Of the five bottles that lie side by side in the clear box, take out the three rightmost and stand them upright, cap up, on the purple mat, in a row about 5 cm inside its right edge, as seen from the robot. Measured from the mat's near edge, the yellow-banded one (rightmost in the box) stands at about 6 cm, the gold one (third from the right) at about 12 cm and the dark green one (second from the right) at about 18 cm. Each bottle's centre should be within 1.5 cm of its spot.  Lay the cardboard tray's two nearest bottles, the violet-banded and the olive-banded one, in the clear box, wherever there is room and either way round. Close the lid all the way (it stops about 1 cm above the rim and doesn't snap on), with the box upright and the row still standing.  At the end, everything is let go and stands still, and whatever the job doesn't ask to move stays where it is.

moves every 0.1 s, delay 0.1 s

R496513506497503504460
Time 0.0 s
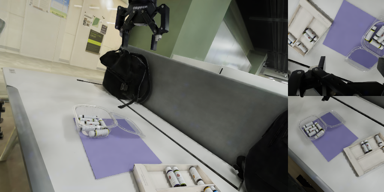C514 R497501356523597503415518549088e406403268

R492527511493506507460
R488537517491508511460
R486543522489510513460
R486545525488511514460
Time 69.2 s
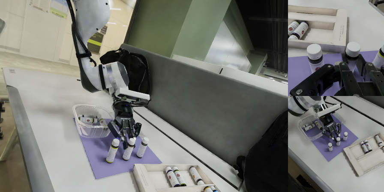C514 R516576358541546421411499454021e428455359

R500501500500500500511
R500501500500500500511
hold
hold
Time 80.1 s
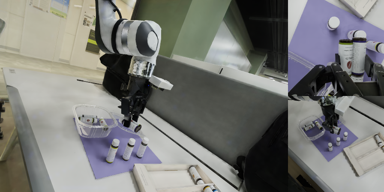C514 R509563370512598482450491414043e447415321

R459497514503479501490
R458497515503478501490
R462497513503480501490
R461498514503479502490
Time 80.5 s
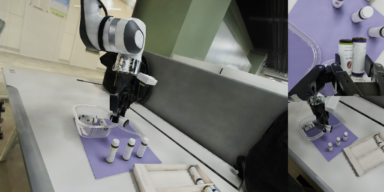C514 R497565375514598484466490406043e444414322

R462499514503479502490
R465499513503480502490
R475497509503485501490
R479497508503487501490
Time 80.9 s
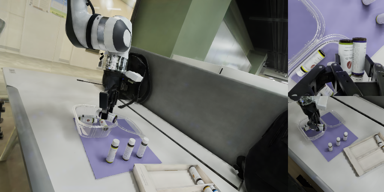C514 R487567379515598486483489402043e441414323

R482497507503488501490
R483498507503488501490
R484498507503489501490
R486498506503490501490
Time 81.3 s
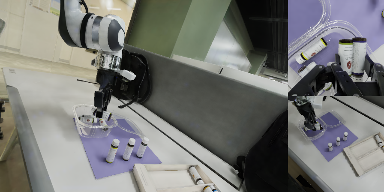C514 R481568381516598487492488401043e440414323

R488498506503491501490
R489499506503492501490
R490499506503492501490
R489500506503492501490
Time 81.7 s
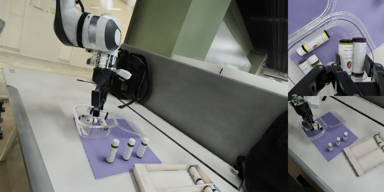C514 R478568382517598488497488401043e439414324

R492499505503493501490
R494499504503495501490
R496499503503496501490
R498498503503496501490
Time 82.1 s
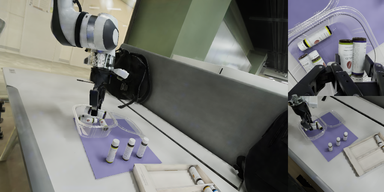C514 R476568383517598488500488401043e438414324

R498498503503496501490
R498498503503496501490
R498498502502497501490
R499498500
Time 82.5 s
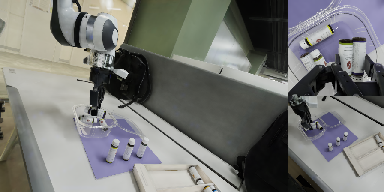C514 R476568383517598490502490401043e438414324

R500498500
R501497499
R501497499
R501497499
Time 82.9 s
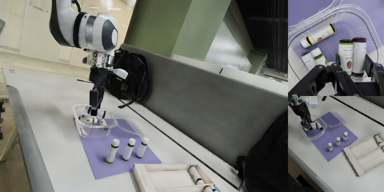C514 R476569384517598491504490401043e438414324

R500498499
R499498500
R498499500
hold
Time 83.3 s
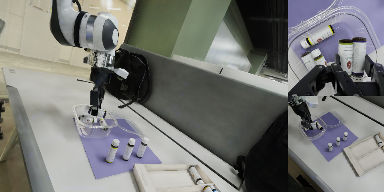C514 R476568383517598491504491401043e439413323

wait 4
R500515500501500500490
R500526500502500499490
R500535501
R502539502502500498490
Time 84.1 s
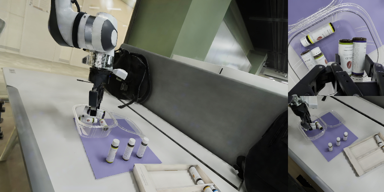C514 R475570383516598492504492400043e439414324

R503536503
R503531505
R504525507
R505521509501500497490
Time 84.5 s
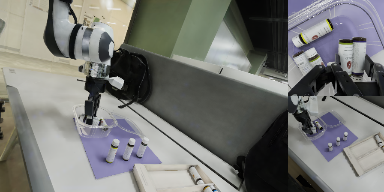C514 R474578382516599493504493400043e441418330

R506519509501500497490
R506519508501500497490
R506519507
R506519506
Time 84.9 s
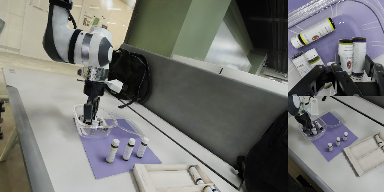C514 R474581382516599494505493400043e441421332

R506517506
R506514506
R506511507
R506509507
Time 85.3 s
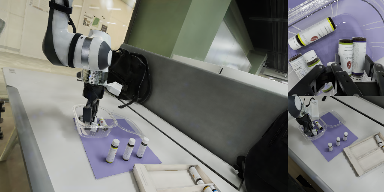C514 R474584382516599494504493400043e442423335

R505508506
R504507505
R502506503
R502504502
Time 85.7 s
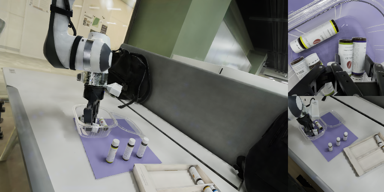C514 R475585384518598494504494400043e441424336

hold
hold
hold
R499499499
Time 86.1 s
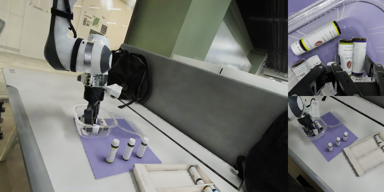C514 R476586384518598494504494400043e441425337

R499499499
R499499499
R499499499
R499499499
R499499499
R499499499
R499499499500500500514
R499499499500500500509
R499499499500500500509
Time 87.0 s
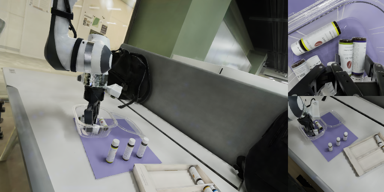C514 R476586384518598494504494400046e441425337

R499499499
R499499499
R499499499
R499499499
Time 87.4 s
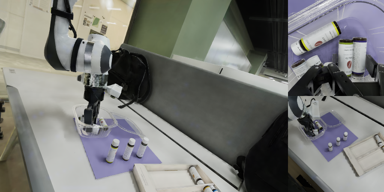C514 R476586384518598494504494400051e441425337

R499499499
R499499499
R499499499
hold
R499492499
R500487500
R500467500498500500500
R500449499497499499500
R501439502490496496500
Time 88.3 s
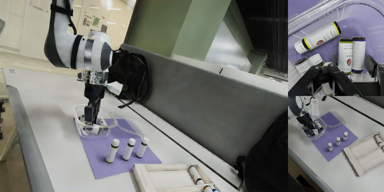C514 R476582385519598495504494400051e440422335

R501435505485493493500
R500443517481491491500
R499453530479489491500
R500470542478489491500
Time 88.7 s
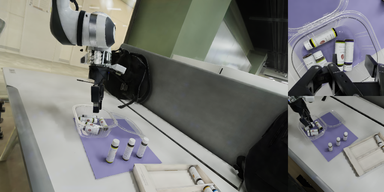C514 R477564387527595484508481402051e436414326

R501485549477489491500
R502498541482492494500
R504510544481492494500
R506516546480492494500
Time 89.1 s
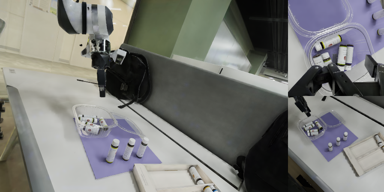C514 R476555398539588471513464408051e432417330

R506516540483493495500
R505520545482492494500
R505522547480491493500
R504520540483493495500
